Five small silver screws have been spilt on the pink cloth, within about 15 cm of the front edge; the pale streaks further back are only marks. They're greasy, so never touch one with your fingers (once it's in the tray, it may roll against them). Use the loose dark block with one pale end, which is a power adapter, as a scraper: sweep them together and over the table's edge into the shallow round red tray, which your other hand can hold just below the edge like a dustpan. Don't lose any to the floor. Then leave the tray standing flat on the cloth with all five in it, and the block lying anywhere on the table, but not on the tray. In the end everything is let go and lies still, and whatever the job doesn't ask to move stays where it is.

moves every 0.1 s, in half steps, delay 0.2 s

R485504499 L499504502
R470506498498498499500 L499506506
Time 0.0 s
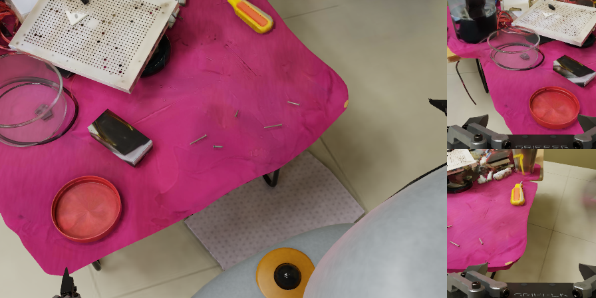C561 R584671379449559563577498564102e643632241 L438672300484556582598501518102e518640181

R444510495495498497500e530498529 L498510508498498499494e471482478
R429510497496498495500e539502543 L497510510496498498494e461474471
R416512488495492497500 L503516506494500499500
R446506492498494499500 L502510505
R447504497498496499495 L500510509498498499494e472484485
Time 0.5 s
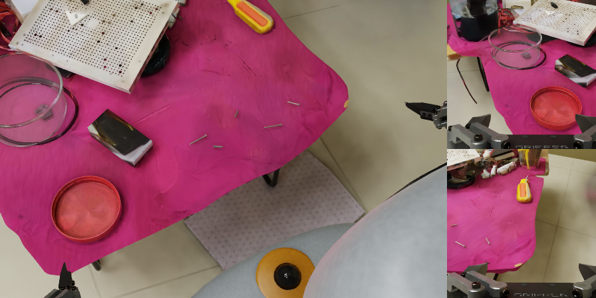C561 R574674378451562561577497564102e648632248 L437673302484557581598500519097e513637178

R437510496496498495495e591470602 L496512512496498498494e462482482
R418512489495494497500e614456648 L503520511495500497500
R440514482496490495500 L500514509
R439514486496492495500 L498514512498498499492e471494494
R431512493496496495500e533496644 L494518515496496500492e461494493
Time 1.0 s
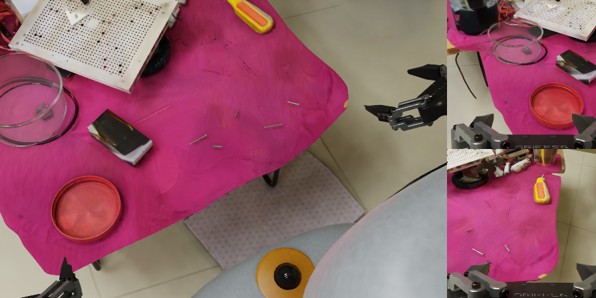C561 R560677378452565558576497565098e662630269 L437676305484559579598500521091e507636177

R421514491497494494500e518504660 L501524516494498499495
R442510494497494496500 L502516513
R439508495498494499495 L500516513496498498492
R434512497497496496495 L496518516495496497492e457498500
R422514493496494495500e459524634 L496518521495496497494e448496500
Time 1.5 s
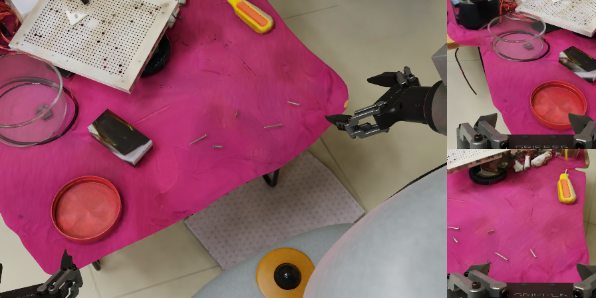C561 R545680376453569555574497567097e666631298 L437680308482561577597500523083e501636177

R442506499497494496500e466514600 L501518512
R443504502499496497500 L500516513496500498492
R435510500497498496500 L496520516496498500492e448488500
R421512495497496496500e427530593 L497522519496496500495
R442506499e446512573 L502516513
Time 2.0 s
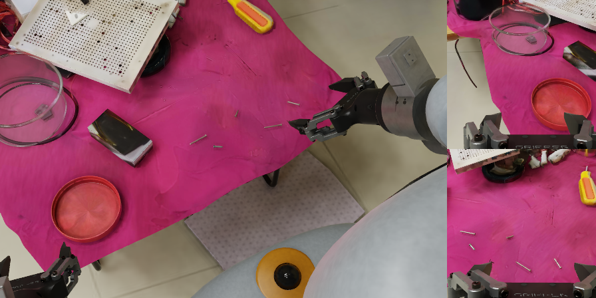C561 R530684375455573551573498568093e656638320 L436684312481564574597499526072e492637178

R441506501499496497495 L501516512496500498492e450484501
R433512499496496495495 L497520514495498497492e433480503
R420512497495496497500e417520565 L498522517494498499494
R445506501e441502557 L500516513
R445506501499498497500 L500516513496498498492e456490511
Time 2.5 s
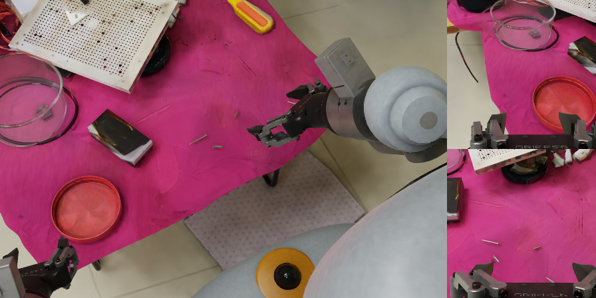C561 R514687373456576547571498570089e640645335 L435688316480567571596499529062e479634179

R436512498497498494500 L497520514494496499492e445488514
R421514495494496495500e413514540 L497520519493498501495
R445510501e441494544 L500516513
R448508504499498497495 L498514512498500499492
R437512499497498496495 L497518514496498498492e457492518
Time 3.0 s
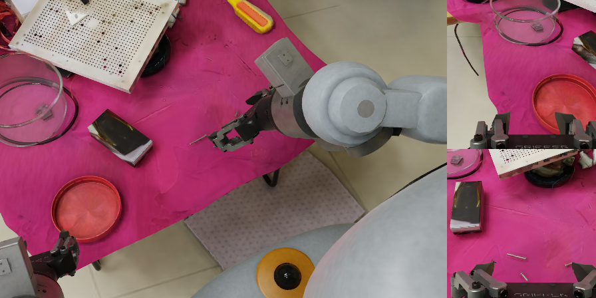C561 R499690372458580543570498572089e622648345 L435692320479570568595499531054e469634183

R424514494496496495500e414498534 L495520518495496497494e447492524
R447512497e440480541 L497514514
R448508504500498496500 L498514512497498501494
R436512501497498494500 L496516512496498500494e463490519
R425514497496498495500e415482528 L498516512e452484522
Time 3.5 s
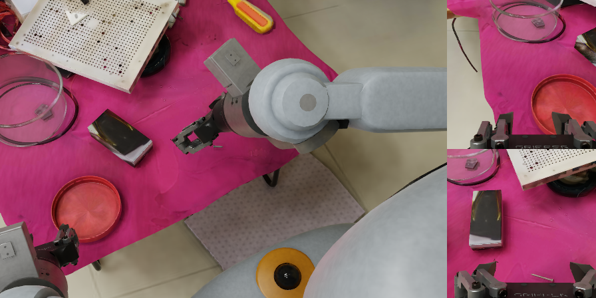C561 R485693372459582540568498573084e606647353 L435696323478572566594498533045e461634187

R447510502e443470536 L495512509497500501500
R455508504499498497495 L499512506
R453510500497498496495 L498508508498498499500e462480516
R452508497497498496500e445472523 L497508505e452470518
R462508498497498496500e455462530 L496506503496500503500
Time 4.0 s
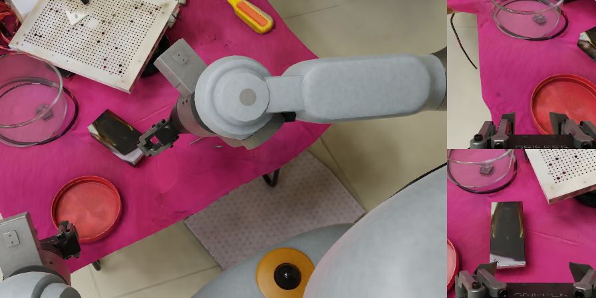C561 R472696371461584537567498574083e593644357 L434698326478573564594498534041e456633191

R470502505 L499508502
R476504503 L500504504e466474514
R485504499e481466524 L499504502e454460514
R488502501498500499500e481454533 L496504498497500501494
R489500508 L500506500498500499494
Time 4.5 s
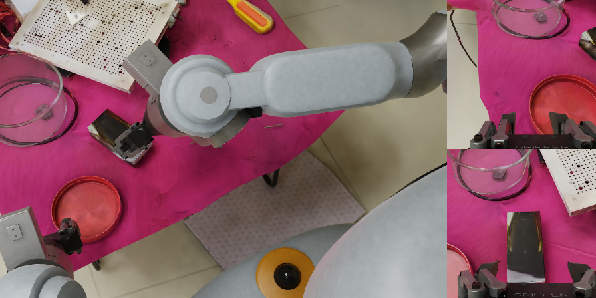C561 R462698370462586535567499575080e582638361 L434700327478574563594498535041e447628194

R489500508 L497504501e470472514
R488502498499498497500e478464520 L499504502e462464516
R486502497e475454525 L496504500
R485498508 L499504502
R492500503 Le480482512
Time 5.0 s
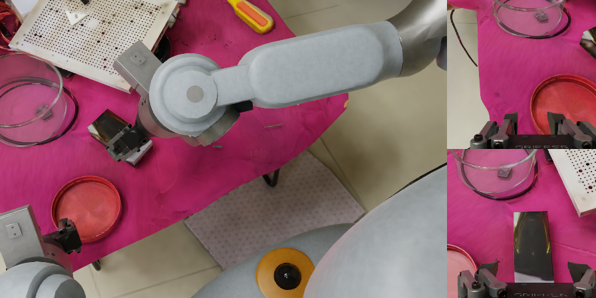C561 R460699369463587533566499575080e578631366 L434700328478575563594498535035e440621197

Re493480510 Le480480512
Re494480511 L496500498
R498498504
hold
hold
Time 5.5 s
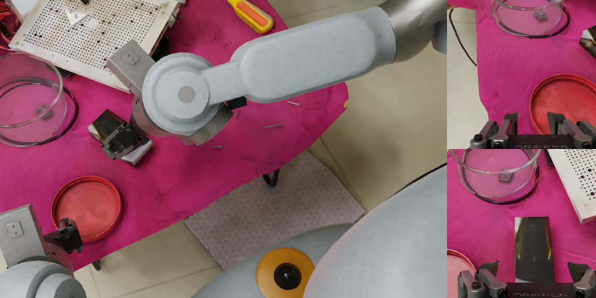C561 R459699370464587534566498575080e575626369 L434701328478575563594498535035e438619199

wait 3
R493516510500498500500 L494516511
R487530516500496500500 L492526520
R492534520501496498500 L493530521
R496522512e491482509 L495518513e489506521
R496520507500498500489e489478508 L496516512498498499488e484498521
R493514510502498501489 L494514511497500501488
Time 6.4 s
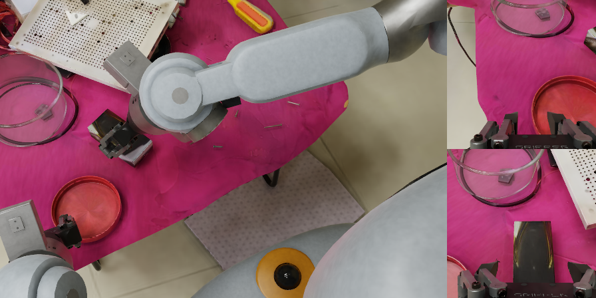C561 R456703372463587533564499577080e574625369 L433705331478575563594498535035e439624201

R496516512501500498492 L496514512500500500491
R495512506 L498512508
R495512504 L500510509e492498511
R496512503e490490502 L500510509e488496514
R498514504e489488503 L495510506
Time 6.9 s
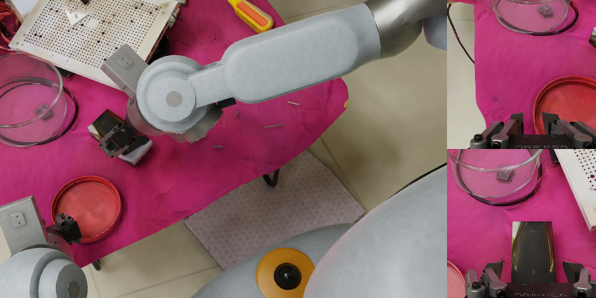C561 R454707374462587532564499577069e572623369 L432708333477575562593498536023e437625205

R496510507 L497510505
R499506506 L499506506
R499502502502500501460 L503502504500502500478
R500500500502500501460 L502500501500502500478e494494503
R501502498500500500460 L503502499500500500487e494494503
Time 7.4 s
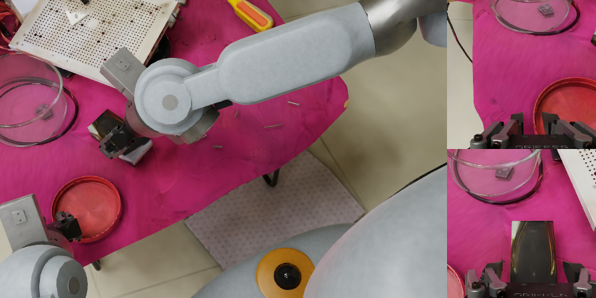C561 R454709375463587533564499577064e570622369 L431710335477575562593499536018e436625207

R501502498500500500460
R501502498500500500460
R501502498500500500460
hold
hold
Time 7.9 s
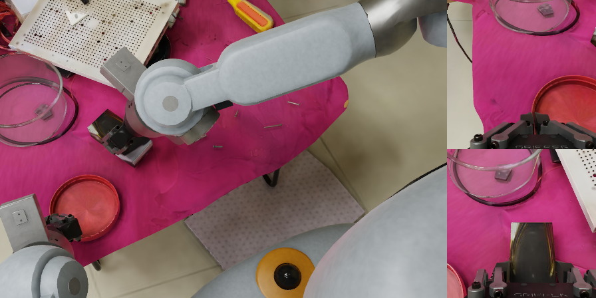C561 R453709375462586533564498577051e571621370 L431710335477575562593499536004e435624207

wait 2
R519478490 L503494499
R535456480 L504486497
R525456486 L503486499
R532470508501504503490 L503482499
R556484522500508500490 L507478495e487474500
R570490530500510500490 L509474496e484470501
R543490518 L507482499
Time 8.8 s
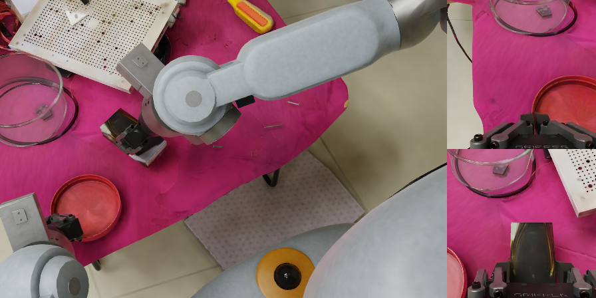C561 R462704373463587533565498576051e577620372 L432708334477575562593499536004e434622207

R541494517500506500490 L519488494
R554496522500508500490 L530492486
R572498531502510501490 L541494483
R548496521502506501490 L529494488
R547498518500506500490 L529496488
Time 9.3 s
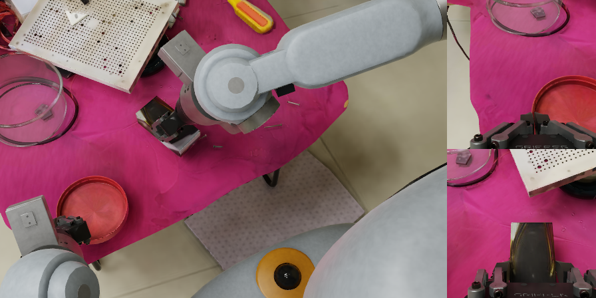C561 R477703379466587536570498571051e590619374 L436705331477575562593499536004e433618206

R559498522500508500490 L535498485
R572500531500510500490e572504492 L546502481
R548498521e550508490 L533500488
R547498518500506500490 L533500488
R556494522500508500490 L534498486
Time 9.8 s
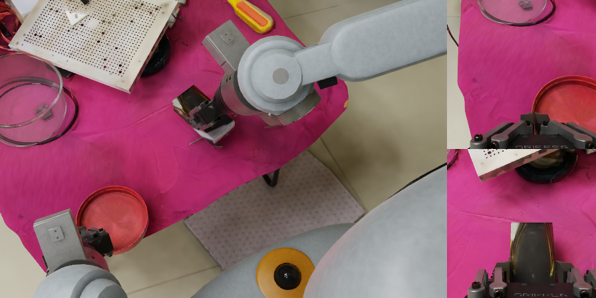C561 R491703384468587538575498566051e604618374 L445705327477575562593499536004e434618204

R570496530502510501490 L548500482
R545496521501506503490 L532500490
R545498517500506500490e549502485 L533500488
R558496523500508500490e557500482 L535498485
R571498528500510500490 L548500482
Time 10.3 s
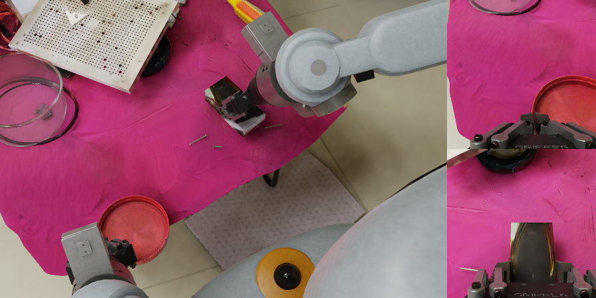C561 R505704389471587540579498562051e616617372 L452705323477575562593499536004e436620202

R548498521500506500490 L532500490
R546496520502506501490 L531500489
R555494524501508503490 L535500485
R572498531500510500490 L548502482
R547496522500506500490e542496479 L533500488e519514485
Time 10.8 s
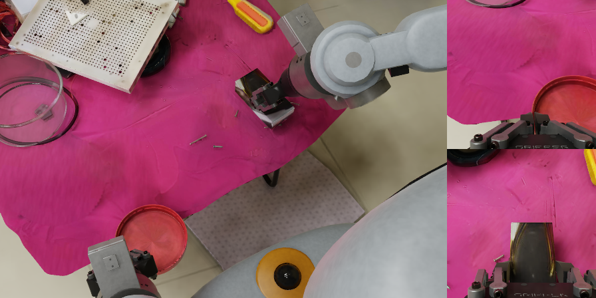C561 R519704394473587542583498556051e628615368 L460706319476575562593500536004e438622201

R545496521502506501490e542498477 L528498490e518512487
R548496521501506503490 L523498490
R556498522500508500490 L525498491
R542496520502506501490 L522498493
R528496515502504501490 L516498495
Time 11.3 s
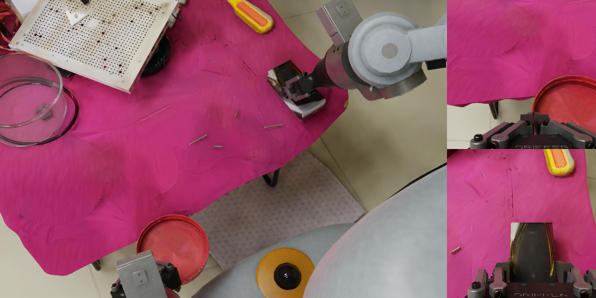C561 R533705399476587543586498551051e639612363 L468706315477575562593499536004e442625198

R523502512 L513498498
R518504509 L507498499
R518506509 L507498499
R517506511 L504496500
R513504509500502500490 L506496501
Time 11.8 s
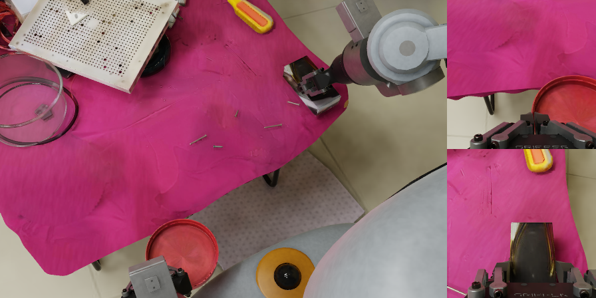C561 R539705402476587544587499549051e644610360 L471706314477575562593499536004e443626198

R513502509 L504496500
R511502508 L504498500
R513504509e507506490 L504498502
R510502507e506506492 L504496502
R506500505
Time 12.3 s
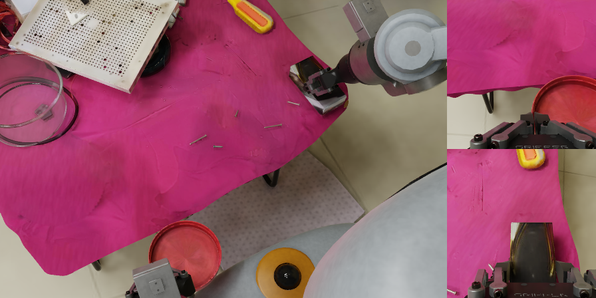C561 R542707403477587544587499549051e646609359 L473707313477575562593499536004e443626197

R502496505 L501496503
R501496507
R501496507
R499496506
R500496504
R500496504
R499494506
R499494506
R499494506
R499496506
R500496504
R500496504
R500496504
R488504505 L498518499486500493498
R479512505502498501490 L496534498473500486498
R465510493 L487540511473500486498
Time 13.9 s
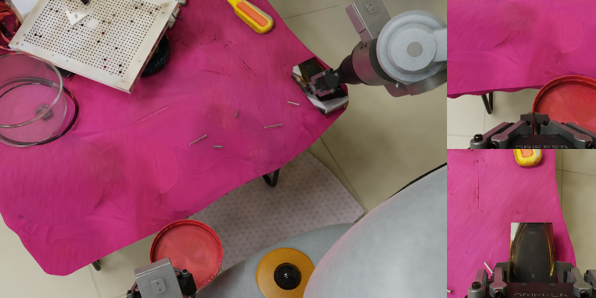C561 R543708403477587544587499548051e647610358 L473706314477575562593499536004e444627197

R461506480 L487550511472500485498
R448502466 L485554512469498486498
R442502460 L483554516469498486498e485540576
R437502456 L477540531493498496498e472508553
R438502459e453546504 L464526542512500511498
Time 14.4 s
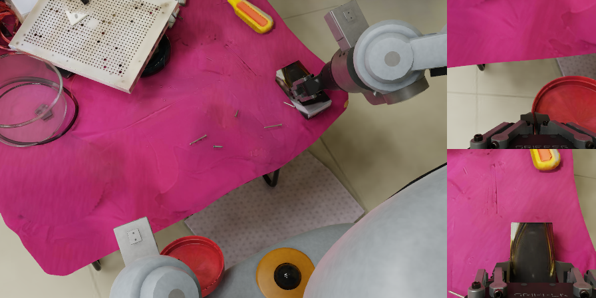C561 R534709401477586545587498549051e639615361 L474719313492593536593494536004e445637207

R438504459e450550501 L480522530515500510498
R438504459 L484518530516500508498e486490509
R440502460 L494514512510500503498e480484512
R438502459 L496508500
R437502460 L496504498
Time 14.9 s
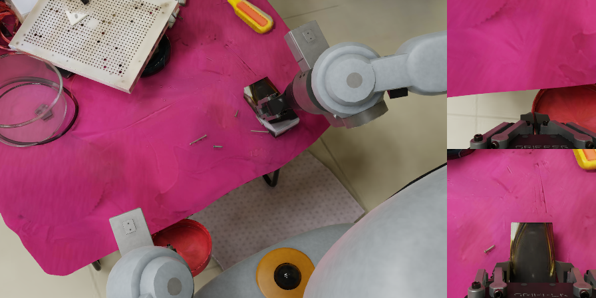C561 R519709391477586545587498549051e627625363 L469724322487589544593495536004e442638213

R439502461
R441502462 Le484488514
R441504462e439534491 Le480486517
R441504462e439534491 L496502498
R442502460
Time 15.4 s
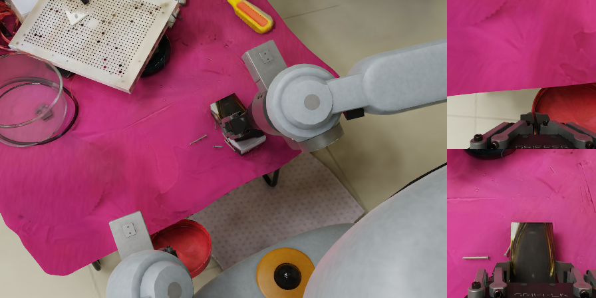C561 R504709382476586545587498549051e612632364 L469725322487588545593495536003e439636215

R442502460 L496502498
R441502462 L496502500
R441502462 L496502498e486490513
R441502462 Le485490515
R443502463
